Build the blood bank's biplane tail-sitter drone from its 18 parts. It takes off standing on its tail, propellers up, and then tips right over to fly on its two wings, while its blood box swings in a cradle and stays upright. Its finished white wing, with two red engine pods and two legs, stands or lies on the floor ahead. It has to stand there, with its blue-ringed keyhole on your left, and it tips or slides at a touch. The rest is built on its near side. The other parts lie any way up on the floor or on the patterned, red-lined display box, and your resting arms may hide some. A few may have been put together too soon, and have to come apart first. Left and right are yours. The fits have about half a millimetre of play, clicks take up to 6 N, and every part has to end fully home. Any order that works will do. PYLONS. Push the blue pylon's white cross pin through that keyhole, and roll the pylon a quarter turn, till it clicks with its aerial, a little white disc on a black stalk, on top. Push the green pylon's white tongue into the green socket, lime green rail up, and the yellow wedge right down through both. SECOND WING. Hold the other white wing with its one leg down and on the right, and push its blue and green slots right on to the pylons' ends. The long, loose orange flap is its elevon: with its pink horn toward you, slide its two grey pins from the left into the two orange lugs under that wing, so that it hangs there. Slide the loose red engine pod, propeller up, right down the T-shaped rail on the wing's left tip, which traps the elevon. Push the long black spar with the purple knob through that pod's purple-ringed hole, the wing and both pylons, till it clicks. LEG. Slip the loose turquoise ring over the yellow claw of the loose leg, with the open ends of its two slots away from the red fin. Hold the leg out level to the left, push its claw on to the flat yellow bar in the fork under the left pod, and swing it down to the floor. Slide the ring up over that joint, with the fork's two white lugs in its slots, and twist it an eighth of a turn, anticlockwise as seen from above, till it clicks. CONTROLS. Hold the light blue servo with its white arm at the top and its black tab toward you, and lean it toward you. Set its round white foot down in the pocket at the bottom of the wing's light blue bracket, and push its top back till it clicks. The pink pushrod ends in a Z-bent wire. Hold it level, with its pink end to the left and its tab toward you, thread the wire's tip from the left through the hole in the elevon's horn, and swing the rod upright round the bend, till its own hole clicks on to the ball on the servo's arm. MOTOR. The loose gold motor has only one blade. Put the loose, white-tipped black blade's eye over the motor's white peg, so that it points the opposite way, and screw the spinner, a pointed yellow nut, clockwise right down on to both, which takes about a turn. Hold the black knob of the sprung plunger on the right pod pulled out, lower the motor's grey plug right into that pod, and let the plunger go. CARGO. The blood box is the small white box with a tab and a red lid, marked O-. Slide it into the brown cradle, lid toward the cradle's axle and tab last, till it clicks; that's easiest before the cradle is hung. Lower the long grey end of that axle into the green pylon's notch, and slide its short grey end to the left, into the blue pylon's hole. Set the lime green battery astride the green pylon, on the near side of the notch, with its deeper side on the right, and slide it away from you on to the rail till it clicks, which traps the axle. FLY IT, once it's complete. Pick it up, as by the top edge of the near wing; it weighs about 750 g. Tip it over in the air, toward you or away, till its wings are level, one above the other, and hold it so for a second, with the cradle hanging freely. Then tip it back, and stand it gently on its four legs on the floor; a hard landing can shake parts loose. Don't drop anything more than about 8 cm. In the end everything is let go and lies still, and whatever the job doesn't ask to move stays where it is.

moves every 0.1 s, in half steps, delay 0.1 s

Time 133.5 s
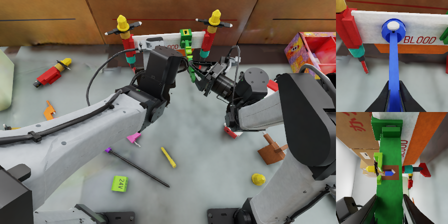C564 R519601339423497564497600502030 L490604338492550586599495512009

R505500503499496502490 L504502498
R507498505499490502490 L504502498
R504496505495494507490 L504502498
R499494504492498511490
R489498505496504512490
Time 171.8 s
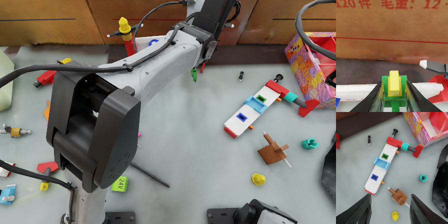C564 R579563295521585548591501459049 L516593365491550586600501510028

hold
hold
R500524517497504505537 L502492490
R499548536493508507537 L503486478
R502546533493510507519 L500486478
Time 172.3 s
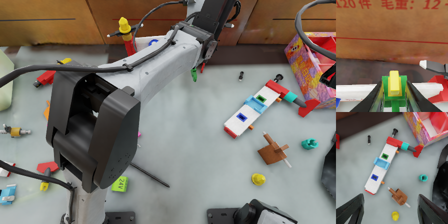C564 R579565295521586547591501459076 L516593365491550586600500510028

R501552540493514507500 L498484467
R503552541494518505500 L494488464496498502500
R501566547494520505500 L489490456493496503500
R504550537495516504500 L488498468495496504500
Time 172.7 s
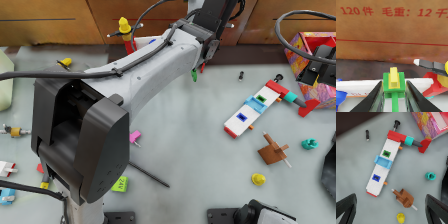C564 R579575301518590540589502454085 L516588361493549587600499509028

R503550534496518502500 L463500476491496506500
R500552534497520500500 L439502486487494508500
R495570538493522503500 L420500488483494510500
R498554528494518501500 L434502493487496508500
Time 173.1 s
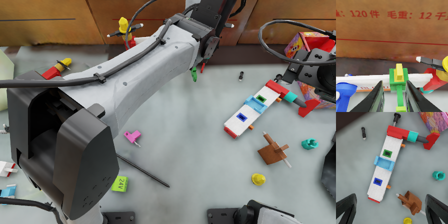C564 R578584306518592535586502448085 L513584358492550586600500509028

R499554526496520499500 L444506490487498508500
R496558524496520499500 L459514486485502507500
R491576528491522499500 L458518483483502507500
R493560520493518500500 L465520488485502507500
